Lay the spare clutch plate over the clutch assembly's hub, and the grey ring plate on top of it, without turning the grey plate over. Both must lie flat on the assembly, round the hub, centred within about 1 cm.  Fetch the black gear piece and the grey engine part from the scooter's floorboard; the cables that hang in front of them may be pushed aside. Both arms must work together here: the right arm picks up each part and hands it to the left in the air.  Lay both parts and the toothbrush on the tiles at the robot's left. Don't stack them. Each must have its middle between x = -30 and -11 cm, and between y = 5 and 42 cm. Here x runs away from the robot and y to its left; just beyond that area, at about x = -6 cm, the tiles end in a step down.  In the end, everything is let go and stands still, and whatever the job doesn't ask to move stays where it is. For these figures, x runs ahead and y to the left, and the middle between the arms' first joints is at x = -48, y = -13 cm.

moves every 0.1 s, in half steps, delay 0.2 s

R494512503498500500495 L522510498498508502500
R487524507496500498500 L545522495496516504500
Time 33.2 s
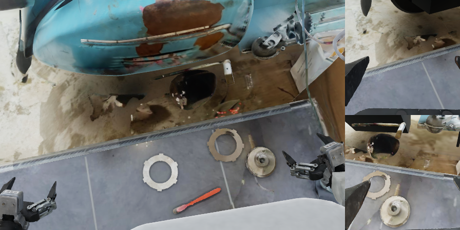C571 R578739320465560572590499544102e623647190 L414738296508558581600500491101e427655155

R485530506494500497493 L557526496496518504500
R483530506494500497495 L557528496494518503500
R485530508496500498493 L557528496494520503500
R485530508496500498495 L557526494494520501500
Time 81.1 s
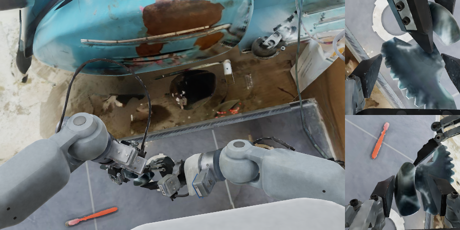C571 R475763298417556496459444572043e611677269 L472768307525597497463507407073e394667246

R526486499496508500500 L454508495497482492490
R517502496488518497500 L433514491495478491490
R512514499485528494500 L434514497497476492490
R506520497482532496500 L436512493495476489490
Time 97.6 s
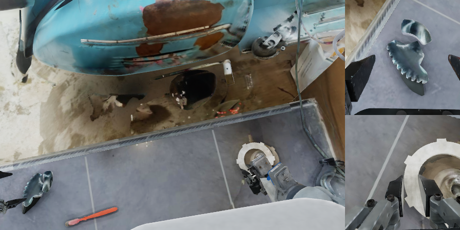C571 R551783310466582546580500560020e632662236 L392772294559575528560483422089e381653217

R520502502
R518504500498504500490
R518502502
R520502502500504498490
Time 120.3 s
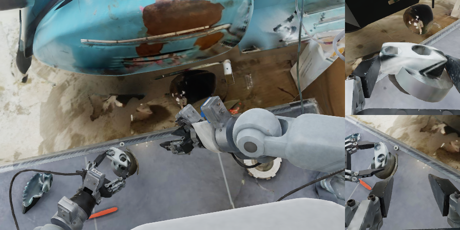C571 R494744321439578516559532574047e622654287 L460768314545541579588495452072e402672196

L445524474495490493490
L447522474497490494490
Re498486514 L447526472495492493490
Re498484516 L449526472495492493490
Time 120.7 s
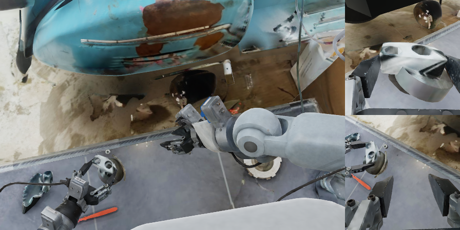C571 R494744321439578516559531574047e622652288 L450771310542541581590490458072e402671193

L454526479496492496490
L464528482496494496490
L481520490
L488520497e521516496
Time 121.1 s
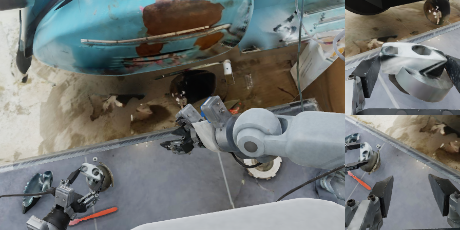C571 R494744321439578516559531574047e622651290 L441776305540541582592484463072e403671192

L492522499e526520499
Re499490510 L492522495
Re499488512 L492520495
L496514502
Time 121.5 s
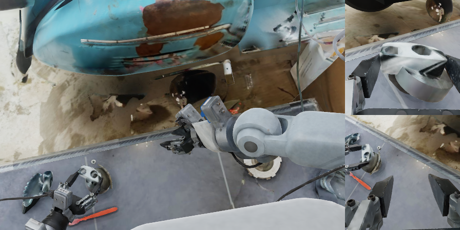C571 R494744321439578516559532574047e622650290 L439780304540541582592483464072e406674192

L498516500
L498518496
L500518496e522516498
L502518496e524516499
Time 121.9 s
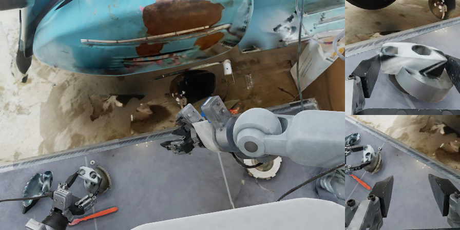C571 R494744321439578516559531574047e621649292 L439782305539541583592483464072e408676193

L496514498
L494508497
Re499492508 L496502502
Re499492508
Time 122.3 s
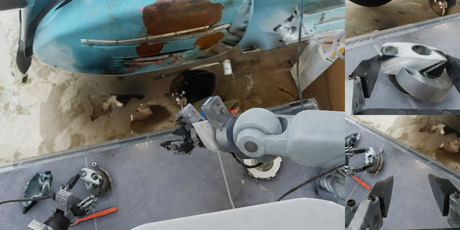C571 R494744321439578516559531574047e621649292 L439785304539541582592483464072e411678193

hold
hold
hold
hold
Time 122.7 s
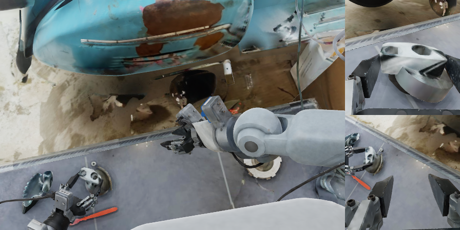C571 R494744322439578516559531574047e621648292 L439785305539541582592483464072e411678193

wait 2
L500500498500500500529
L500498498500500500529
L500500498500500500526
L499504494498500502509
L489494473
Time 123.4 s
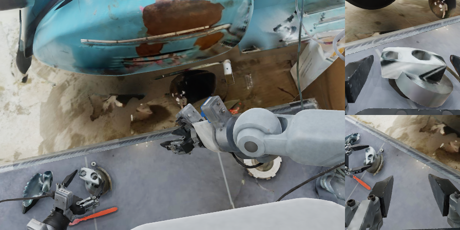C571 R494744321439578516559531574047e621648293 L439783305540540583592484464096e411678193

L481484452
L484494460e502484468
L489486469e504484466
L488472466
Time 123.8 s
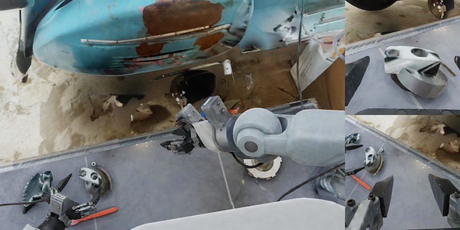C571 R494744321439578516559531574047e621648293 L437781301539540583592485464100e409674189

L484462462
L489456469
L498474480
L501496488e503494488
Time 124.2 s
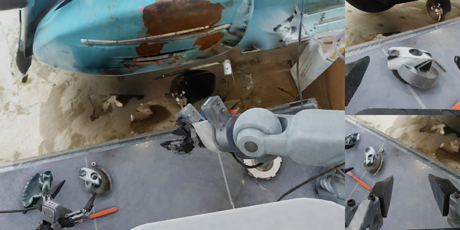C571 R494744321439578516559531574047e621648293 L434773296539540583592485464100e407669183

L501508490e509502493
L501508492
L501510490
L501510490
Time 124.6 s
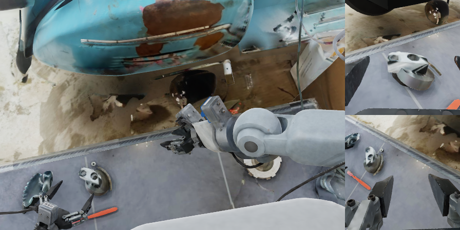C571 R494744321439578516559531574047e621648293 L434770296539540583592485464100e406666180

L501510490
L501510490
L501510490
L501510490
L501510490
L499508492
L498506496
L500504496
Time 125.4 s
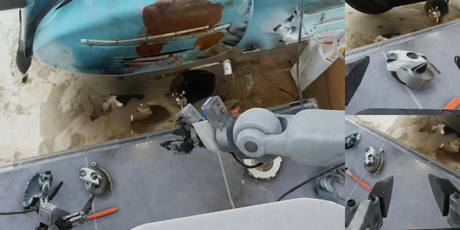C571 R494744321439578516559531574047e621648293 L434771295539540583592484464100e406666180

L500502496
hold
hold
hold
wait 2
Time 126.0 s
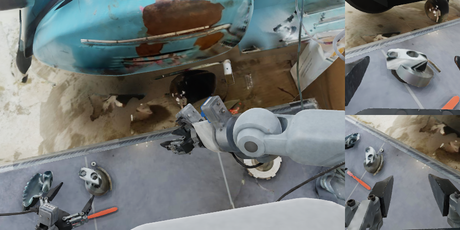C571 R494744321439578516559531574047e621648293 L434771294539541583592484464100e406666180

hold
hold
hold
hold
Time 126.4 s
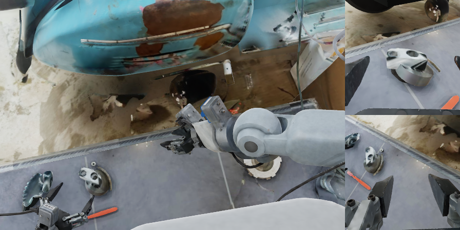C571 R494744321439578516559531574047e621648293 L434771294539541582592484464100e406666180

hold
hold
hold
hold
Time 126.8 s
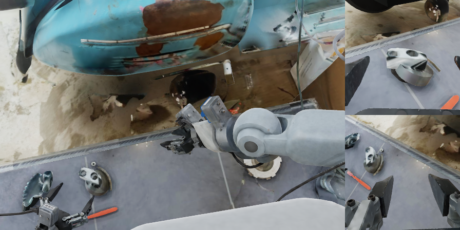C571 R494744321439578516559531574047e621648293 L434771294539541582592484464100e406666180

hold
hold
hold
hold
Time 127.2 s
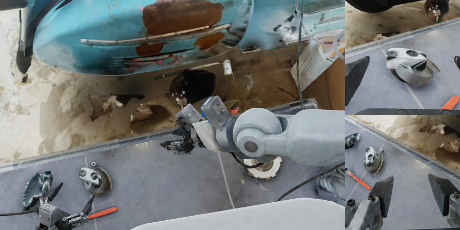C571 R494744321439578516559531574047e621648293 L434771294539541582592484464100e406666180

done
